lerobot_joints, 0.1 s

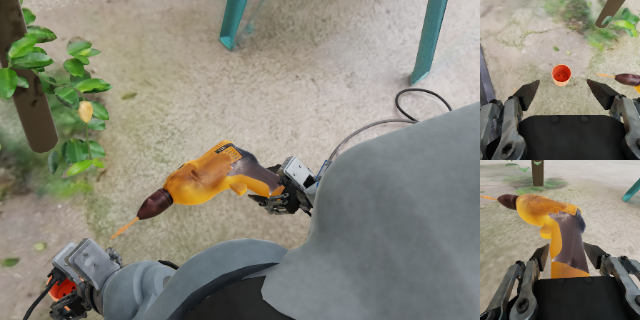R joints -50 69 -29 59 24 6 7, 486 -18 25, 71 45 -54, 59 -80 10, 67. L joints 81 -47 -5 -106 -71 5 -57, 368 366 134, 55 34 -77, 53 -85 0, 90. Camera -85 257 1084, 51 -21 -84, -38 -93 0
{"right_j1.pos": -49.6, "right_j2.pos": 69.0, "right_j3.pos": -29.0, "right_j4.pos": 59.4, "right_j5.pos": 24.3, "right_j6.pos": 5.7, "right_j7.pos": 6.5, "right_grip.pos": 66, "left_j1.pos": 80.5, "left_j2.pos": -47.5, "left_j3.pos": -4.8, "left_j4.pos": -105.9, "left_j5.pos": -71.2, "left_j6.pos": 5.1, "left_j7.pos": -57.5, "left_grip.pos": 88}

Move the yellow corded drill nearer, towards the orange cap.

{"right_j1.pos": -48.8, "right_j2.pos": 69.7, "right_j3.pos": -29.0, "right_j4.pos": 58.6, "right_j5.pos": 23.9, "right_j6.pos": 6.5, "right_j7.pos": 6.5, "right_grip.pos": 27, "left_j1.pos": 80.5, "left_j2.pos": -47.5, "left_j3.pos": -4.8, "left_j4.pos": -105.9, "left_j5.pos": -71.2, "left_j6.pos": 5.1, "left_j7.pos": -57.5, "left_grip.pos": 89}
